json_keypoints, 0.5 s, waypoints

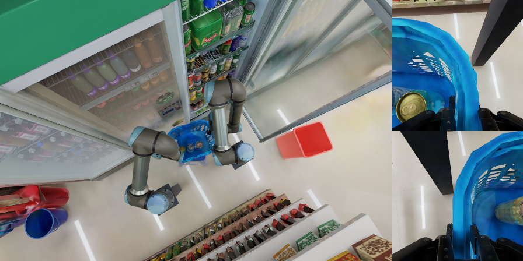R 253 -276 714, -25 5 -97, 19 98 0, 27. L 286 116 714, -34 4 -94, 11 99 0, 24. Camera 49 18 2397, 18 -10 -98, -50 -87 0
{"right": {"points": [283.2, -281.7, 829.6, 248.8, -298.8, 713.5, 257.5, -253.0, 713.5]}, "left": {"points": [327.7, 111.1, 826.9, 288.9, 137.7, 714.3, 283.9, 94.0, 714.3]}}

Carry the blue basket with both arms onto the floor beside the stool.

{"right": {"points": [273.4, -81.6, 829.5, 241.6, -87.1, 713.5, 244.4, -66.9, 713.5]}, "left": {"points": [299.3, 312.4, 827.0, 258.2, 325.7, 714.6, 257.0, 305.7, 714.4]}}
